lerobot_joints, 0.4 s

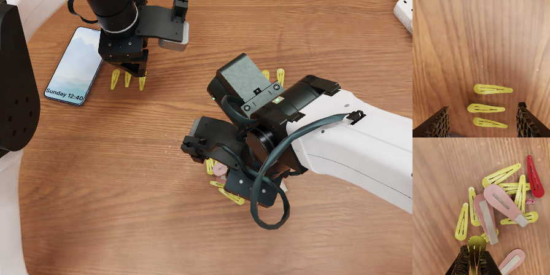R joints 40 96 57 -41 -6 -32, 244 -27 57, 11 22 -97, 96 -29 5, 11. L joints -9 130 107 -62 3 77, 448 157 59, 7 -8 -99, -100 -4 -7, 51. Camera -6 -24 699, 44 8 -90, 7 -100 -6
{"right_j1.pos": 39.9, "right_j2.pos": 95.7, "right_j3.pos": 57.1, "right_j4.pos": -40.6, "right_j5.pos": -5.6, "right_j6.pos": -31.9, "right_grip.pos": 12, "left_j1.pos": -9.4, "left_j2.pos": 129.6, "left_j3.pos": 107.3, "left_j4.pos": -62.3, "left_j5.pos": 3.2, "left_j6.pos": 77.2, "left_grip.pos": 53}

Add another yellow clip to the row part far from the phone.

{"right_j1.pos": 39.5, "right_j2.pos": 96.3, "right_j3.pos": 58.7, "right_j4.pos": -41.5, "right_j5.pos": -4.6, "right_j6.pos": -28.8, "right_grip.pos": 0, "left_j1.pos": -9.4, "left_j2.pos": 129.6, "left_j3.pos": 107.3, "left_j4.pos": -62.3, "left_j5.pos": 3.2, "left_j6.pos": 77.2, "left_grip.pos": 52}
